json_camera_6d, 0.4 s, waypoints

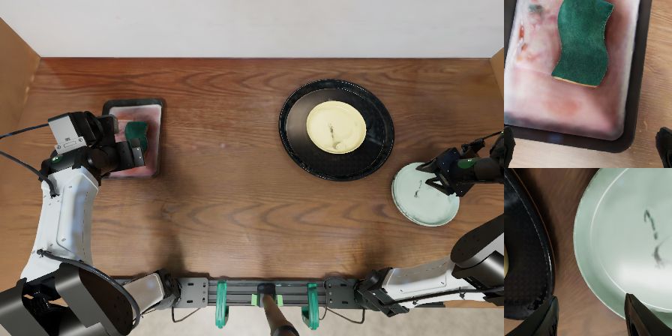R 458 17 719, -26 8 96, 59 80 9, 42. L -334 -34 706, -8 -15 99, 98 -18 6, 91. Camera 789, 0 -34 -94
{"right": {"position": [0.458, 0.017, 0.719], "rotation": [0.764, -0.593, 0.254, 0.592, 0.801, 0.088], "gripper": 0.042}, "left": {"position": [-0.334, -0.034, 0.706], "rotation": [-0.173, -0.971, -0.163, 0.981, -0.184, 0.056], "gripper": 0.091}}

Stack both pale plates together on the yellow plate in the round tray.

{"right": {"position": [0.555, 0.144, 0.690], "rotation": [0.870, -0.460, 0.177, 0.461, 0.887, 0.043], "gripper": 0.044}, "left": {"position": [-0.334, -0.034, 0.706], "rotation": [-0.173, -0.972, -0.162, 0.981, -0.184, 0.055], "gripper": 0.092}}
